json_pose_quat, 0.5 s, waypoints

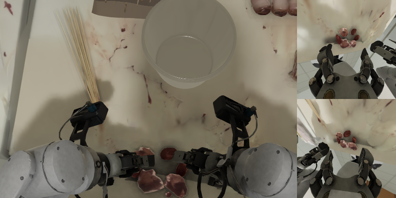R 285 -45 98, 14 49 -86, -18 -84 -51, 83. L 273 76 88, 16 -48 -86, 23 -83 50, 82. Camera 187 36 995, 24 2 -97, 8 -100 0
{"right": {"position": [0.285, -0.045, 0.098], "rotation": [0.258, -0.959, 0.108, -0.045], "gripper": 0.083}, "left": {"position": [0.273, 0.076, 0.088], "rotation": [0.256, 0.956, 0.132, 0.048], "gripper": 0.082}}

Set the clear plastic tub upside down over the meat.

{"right": {"position": [0.287, -0.047, 0.100], "rotation": [0.259, -0.959, 0.109, -0.047], "gripper": 0.084}, "left": {"position": [0.278, 0.089, 0.098], "rotation": [0.254, 0.957, 0.132, 0.050], "gripper": 0.083}}
